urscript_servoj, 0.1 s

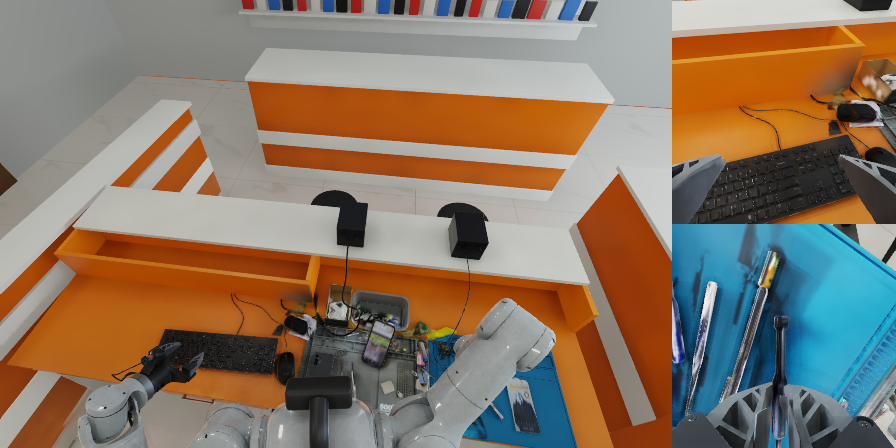R joints -126 52 56 -122 -72 -12 -8, 187 -424 40, -10 -3 -99, -38 92 1, 10. L joints 140 -61 -166 -128 -29 45 -69, 255 408 252, 75 -31 -58, -38 -93 1, 79. Camera -102 -41 1229, 65 0 -76, -2 -100 -2
servoj([-2.2068, 0.9061, 0.9765, -2.1289, -1.2637, -0.2178, -0.1444]) # right
rq_move(224) # right
servoj([2.4398, -1.0652, -2.9056, -2.2365, -0.5127, 0.7863, -1.2038]) # left
rq_move(0) # left

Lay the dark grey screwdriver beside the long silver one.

servoj([-2.1542, 0.9915, 1.0437, -2.2563, -1.1131, -0.2980, -0.0193]) # right
rq_move(255) # right
